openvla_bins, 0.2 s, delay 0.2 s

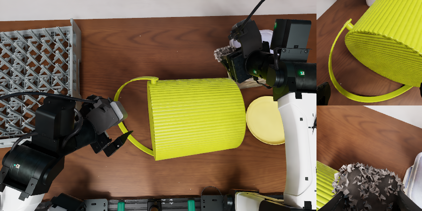R 193 -130 649, -36 -34 87, 87 -46 18, 44. L -100 33 617, 60 -26 75, 56 81 -16, 91. Camera 885, 0 -32 -95

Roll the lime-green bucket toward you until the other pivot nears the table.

141 121 139 127 133 139 104 128 128 128 128 128 128 255
